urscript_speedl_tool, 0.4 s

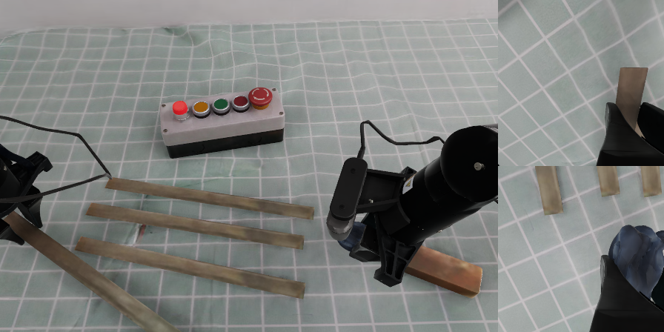R 126 461 227, -31 94 12, 40 1 92, 28. L -308 459 254, -5 100 1, 54 2 84, 21. Camera 517, -3 80 60, 100 3 0

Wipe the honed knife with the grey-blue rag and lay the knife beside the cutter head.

speedl(in_tool([-0.038, 0.132, -0.008, -0.09, -0.02, 0.28]), a=5) # right
rq_move(198) # right
speedl(in_tool([0.126, 0.019, 0.015, 0.00, 0.00, 0.71]), a=5) # left
rq_move(255) # left
